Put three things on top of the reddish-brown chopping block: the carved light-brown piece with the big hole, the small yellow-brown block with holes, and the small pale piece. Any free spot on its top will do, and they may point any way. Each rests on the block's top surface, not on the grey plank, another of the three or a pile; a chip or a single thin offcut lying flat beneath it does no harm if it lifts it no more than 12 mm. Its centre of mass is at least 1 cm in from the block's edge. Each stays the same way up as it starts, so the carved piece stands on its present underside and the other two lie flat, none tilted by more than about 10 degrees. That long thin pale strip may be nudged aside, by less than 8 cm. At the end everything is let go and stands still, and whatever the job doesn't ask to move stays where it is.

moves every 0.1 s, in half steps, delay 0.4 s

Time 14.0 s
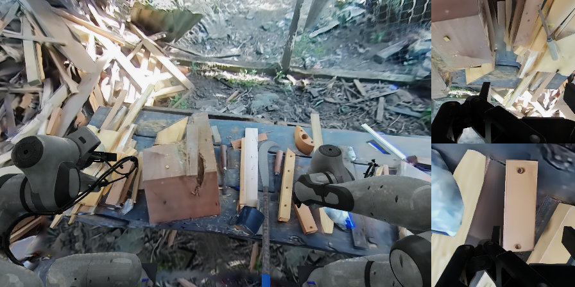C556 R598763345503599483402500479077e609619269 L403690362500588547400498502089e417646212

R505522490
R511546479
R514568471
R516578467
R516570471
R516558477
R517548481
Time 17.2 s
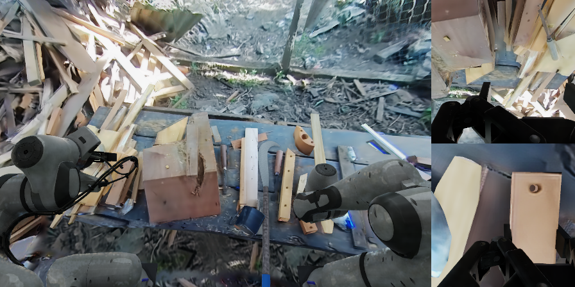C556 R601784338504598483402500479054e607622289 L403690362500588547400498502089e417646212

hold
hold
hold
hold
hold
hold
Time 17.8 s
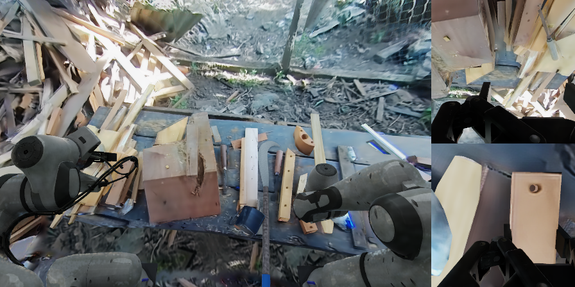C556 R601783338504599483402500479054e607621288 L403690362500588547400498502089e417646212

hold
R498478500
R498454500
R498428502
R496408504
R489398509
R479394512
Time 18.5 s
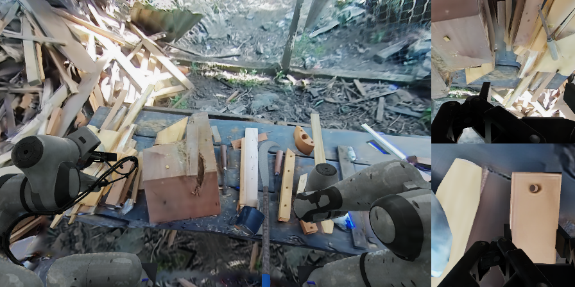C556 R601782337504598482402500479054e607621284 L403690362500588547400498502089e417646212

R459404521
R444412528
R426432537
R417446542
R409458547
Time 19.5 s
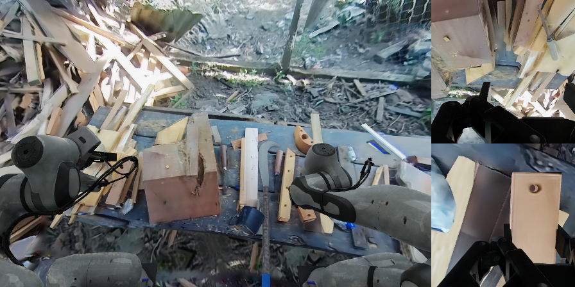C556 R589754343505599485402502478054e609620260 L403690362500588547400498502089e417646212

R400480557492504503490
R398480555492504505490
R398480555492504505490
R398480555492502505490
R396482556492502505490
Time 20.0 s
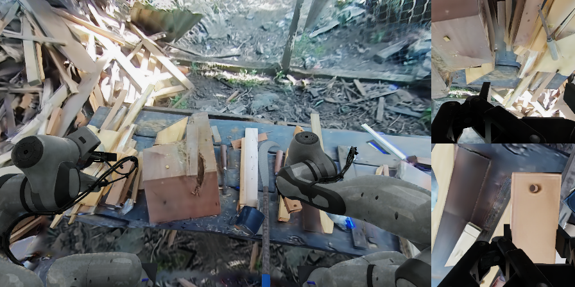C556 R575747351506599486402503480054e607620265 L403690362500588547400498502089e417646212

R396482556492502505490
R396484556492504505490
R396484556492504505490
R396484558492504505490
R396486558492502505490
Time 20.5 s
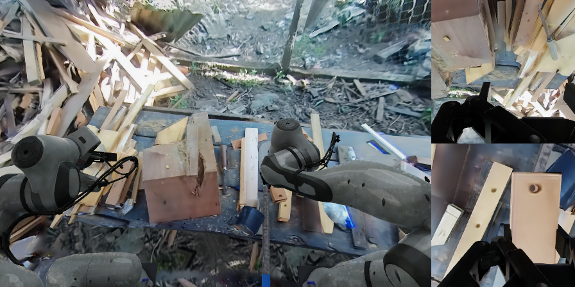C556 R560740359505599486402502480054e604620273 L403690362500588547400498502089e417646212

R396488560492502503490
R396490560492502503490
R396492562494502502490
R398496563
R400498563
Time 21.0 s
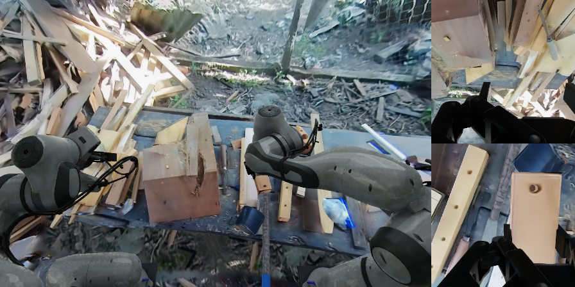C556 R544734366504599486402501482054e600621282 L403690362500588547400498502089e417646212

R400500565
R398504565
R399506567
R397512568494502498490
R397514568494502498490
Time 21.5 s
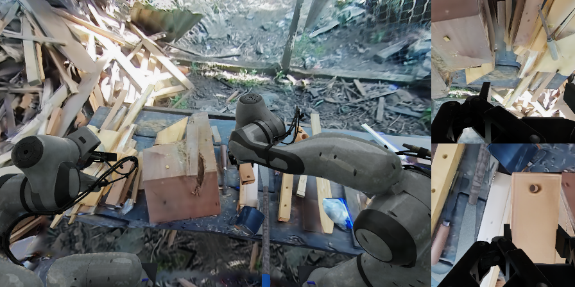C556 R529728373502599485401500483054e595624292 L403690362500588547400498502089e417646212

R395518570
R395522570
R395530570
R395540568496502500490
R412562558
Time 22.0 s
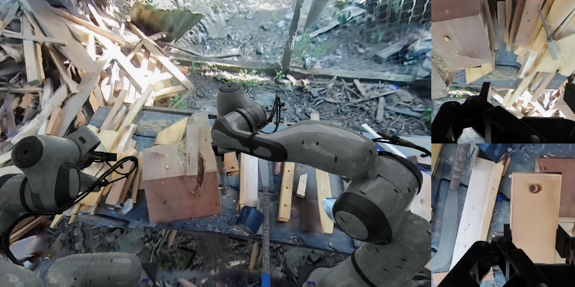C556 R513725381503599485401500483054e588630304 L403690362500588547400498502089e417646212

R431576549
R449582540
R466568533
R474560528
R480556524
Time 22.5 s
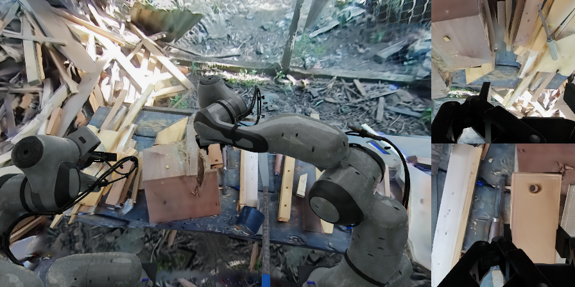C556 R499728389502599484401500484054e580639314 L403690362500588547400498502089e417646212

R483554519
R483554519
R483554519
R483556519
R483556517
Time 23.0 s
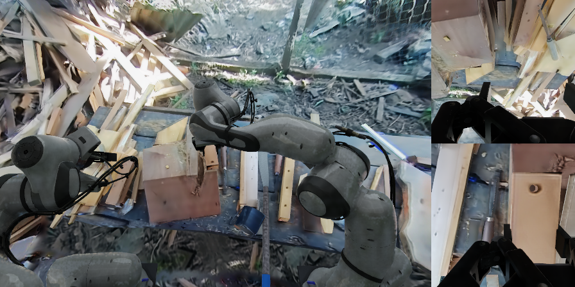C556 R496734391503598482401500484054e577644319 L403690362500588547400498502089e417646212

R485556517
R487550515
R487544515
R489538515
R489536515
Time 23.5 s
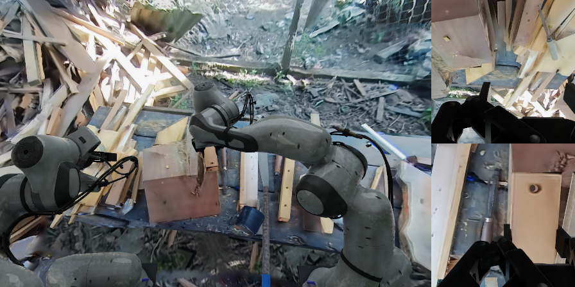C556 R496738391503598482401500484054e576646320 L403690362500588547400498502089e417646212

R489536515
R489536515
R491534513
R493524509
R494510506
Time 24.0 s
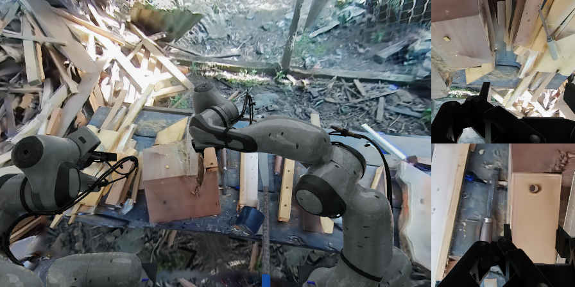C556 R495739392503598482401500484053e575647320 L403690362500588547400498502089e417646212

R496498504
R496498502
hold
hold
hold
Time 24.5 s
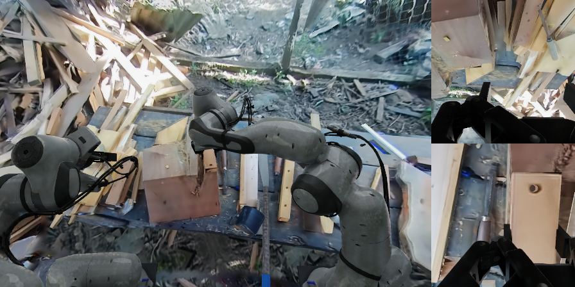C556 R494744393503598483401500484054e574648321 L403690362500588547400498502089e417646212

hold
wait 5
R502498498500500500514
R502498498500500500513
R502498498500500500513
R504498498500500500508
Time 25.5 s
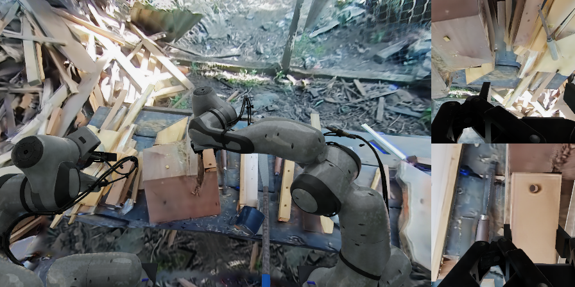C556 R494744393502599483401500484054e574649322 L403690362500588547400498502089e417646212

R504500498
R504500498
R504500498
hold
hold
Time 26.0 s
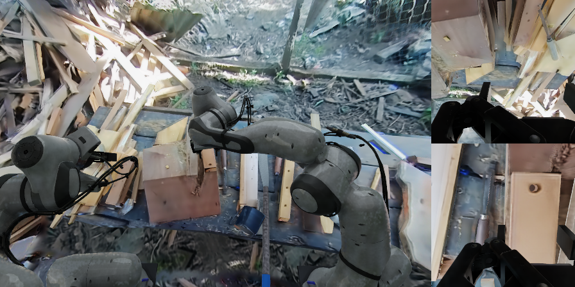C556 R494743393502599483401500484066e574648321 L403690362500588547400498502089e417646212

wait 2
R504484498
R504466498
R508440493
R511420489
R525414486500502500500
R535416483500504500500
R557444482506508502500
R577476478510512501500
R590504473512514501500
R596518471512514501500
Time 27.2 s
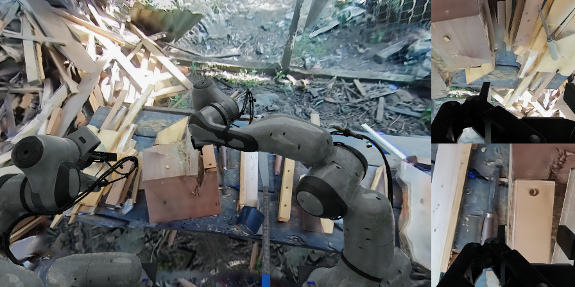C556 R497731393504599485401501484067e577643317 L403690362500588547400498502089e417646212

R596526469512514503500
R596526469514514503500
R594528469514512503500
R592528469514512503500
R590528471512510503500
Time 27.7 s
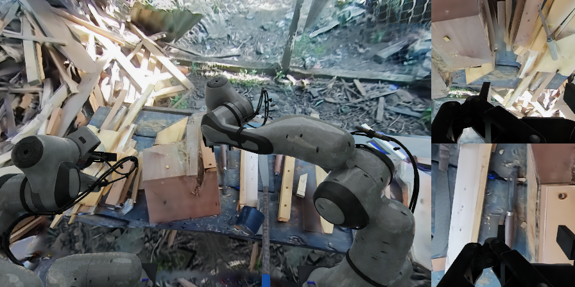C556 R511729391505600491400504492067e585634309 L403690362500588547400498502089e417646212

R590530473512510503500
R588532476512508503500
R589532478512508503500
R587532478514508503500
R587532480516506503500
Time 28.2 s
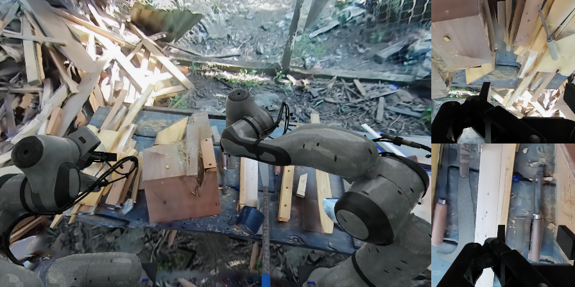C556 R529734388505600498400505499067e592627299 L403690362500588547400498502089e417646212

R587530480516506501500
R587530480516508501500
R587528482516508501500
R587528484518510501500
R587528484518510501500
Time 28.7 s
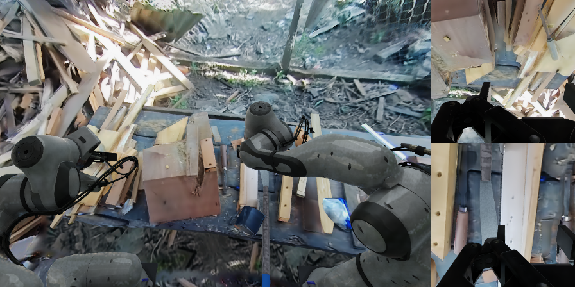C556 R545742385504600504400504506067e597623291 L403690362500588547400498502089e417646212

R585528484518510501500
R585528484516510501500
R583528486516510501500
R583528486516508501500
R583528488518508501500
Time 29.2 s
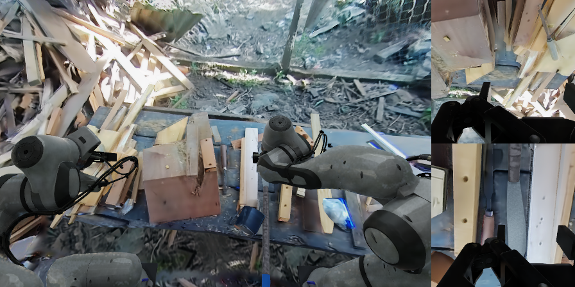C556 R561748382505599511401504513067e602621285 L403690362500588547400498502089e417646212

R583528488518510501500
R583526486516510501500
R583526486516510501500
R581526488516510501500
R576524491516510501500
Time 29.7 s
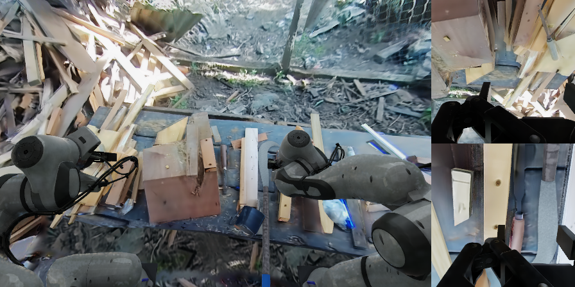C556 R578755380507598519402503519067e605620282 L403690362500588547400498502089e417646212

R566520493514508501500
R554516496512506501500
R532510500508504501500
R524508502508504503500
R518508505508502503500
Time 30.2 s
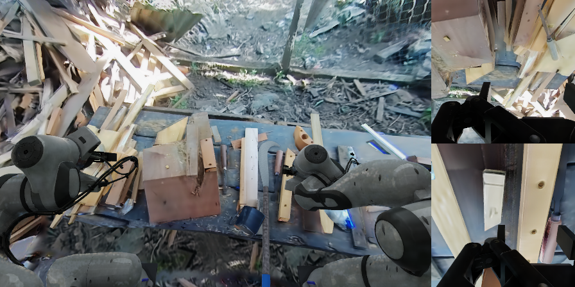C556 R594761377510596526403503526067e607620281 L403690362500588547400498502089e417646212

R520510505506502504500
R518512505506502504500
R515512507
R513512507
R511512507504502504500
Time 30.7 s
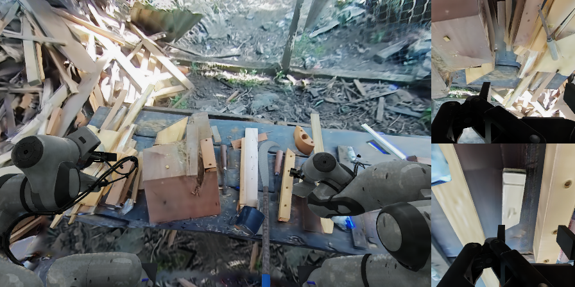C556 R601763375511595530404502529067e609620282 L403690362500588547400498502089e417646212

R511512507
R505510510
R499506512
R495504512
R493502515
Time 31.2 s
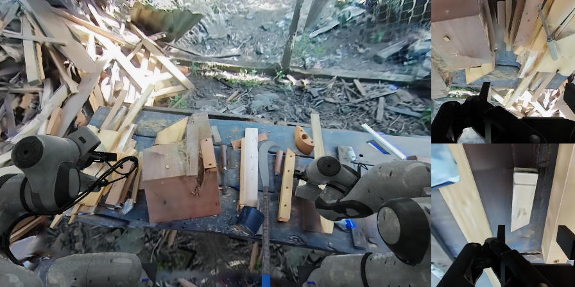C556 R604764374512594532405502531067e610620283 L403690362500588547400498502089e417646212

R493502515
R493502515
R495504512
R497504512
R499502510
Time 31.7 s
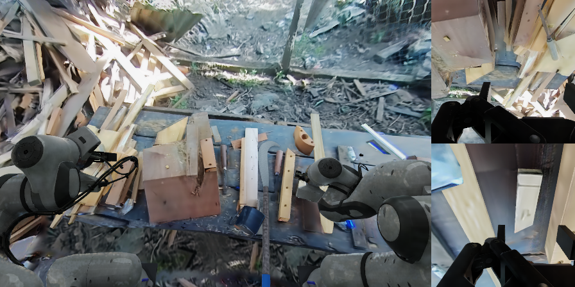C556 R605765374512594532405501531067e610621284 L403690362500588547400498502089e417646212

R498502506
hold
hold
hold
hold
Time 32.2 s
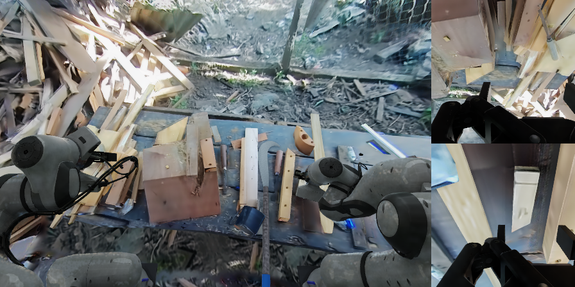C556 R604765376510594532405500531067e610621285 L403690362500588547400498502089e417646212

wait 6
R505518510500500500485
R508540522500498500485
R510562531500500500487
R509574535
R505572536
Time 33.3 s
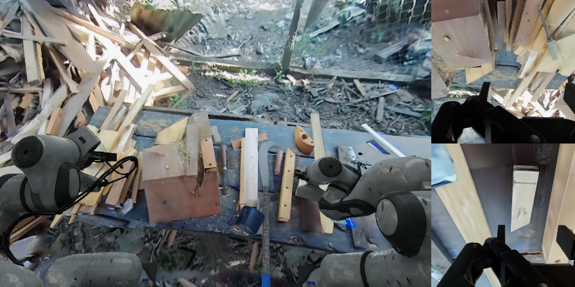C556 R604766376510594533405500530064e611622288 L403690362500588547400498502089e417646212

R500566534
R498556530
R498546524
R497540520
R497530516
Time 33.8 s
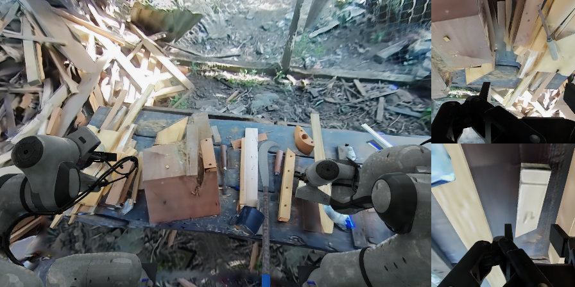C556 R607774379512594533405501530051e613625298 L403690362500588547400498502089e417646212

R497526512
R499524510
R499524508
R498526506
R498522506
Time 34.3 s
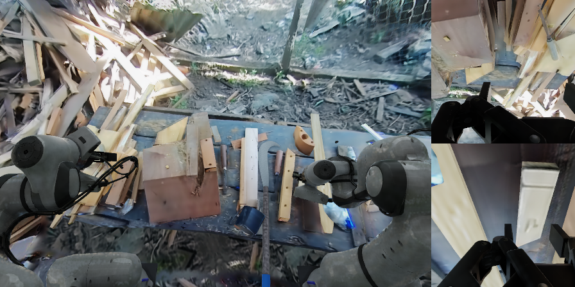C556 R607780381511594533405501530051e615629307 L403690362500588547400498502089e417646212

R498516506
R498512506
R498508506
R498506504
R498506504
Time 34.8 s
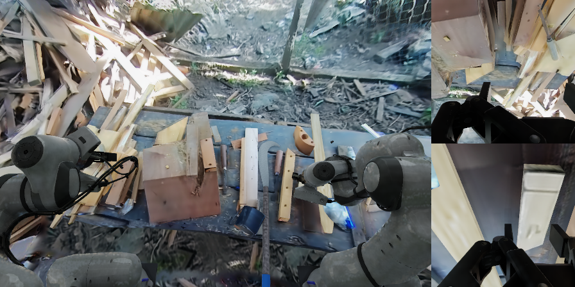C556 R607783382511594533405500530051e616630310 L403690362500588547400498502089e417646212

R498506502
R498504502498498500460
R498502500500498500460
R498500500500498500460
R498500500500498500461
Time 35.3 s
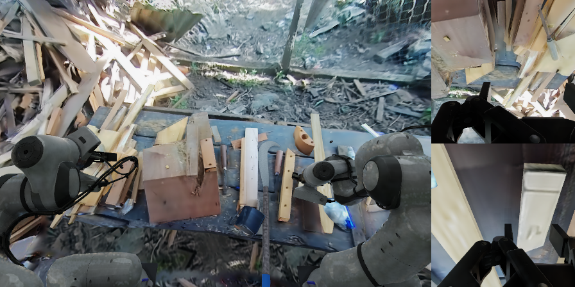C556 R607784382511594533405500530051e616631311 L403690362500588547400498502089e417646212

R498500500500500500466
R498500500500500500466
R498500500500500500466
hold
hold
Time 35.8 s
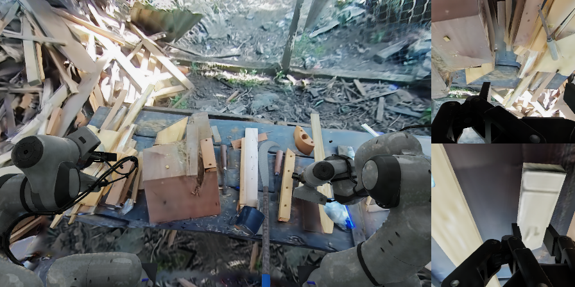C556 R607784382510594533405500530034e616631312 L403690362500588547400498502089e417646212

hold
hold
hold
hold
hold
